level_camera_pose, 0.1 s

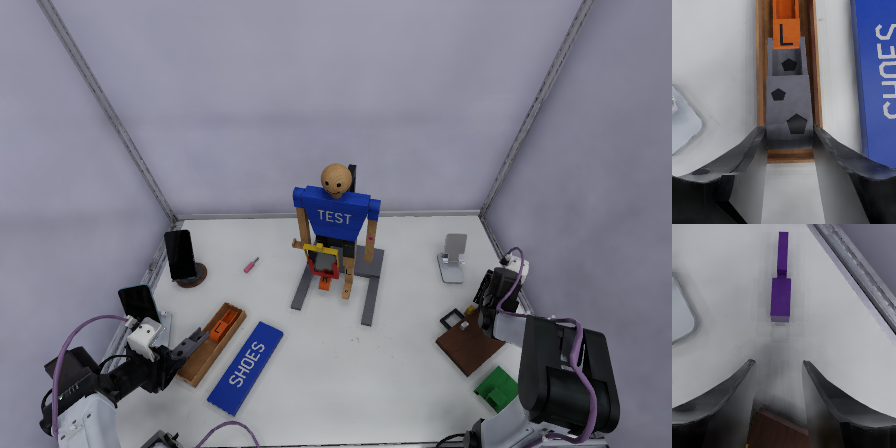R 440 777 469, 47 51 72, 84 0 -54, 35. L -373 727 278, 36 49 79, 91 0 -42, 31. Camera 836, 0 72 69, 100 0 0
R610694367547551572584500446035 L407682320536549579591500458031

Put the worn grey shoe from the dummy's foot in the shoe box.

R610694367547551572584500446036 L407687319537547580591500458000
